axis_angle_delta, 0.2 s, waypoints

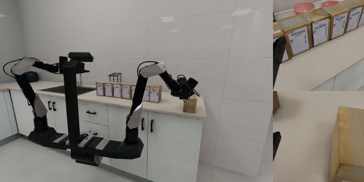R 250 -639 145, 99 0 -17, 1 -100 7, 106. L 293 130 283, 73 -68 -8, -68 -73 -1, 105. Camera -737 -523 371, 95 20 -22, 21 -98 0

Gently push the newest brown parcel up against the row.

right position: -3.0 -2.7 -1.0; rotation: 0.30 -0.21 -0.93 5.3; gripper: 10.6
left position: 0.0 0.0 0.0; gripper: 10.6
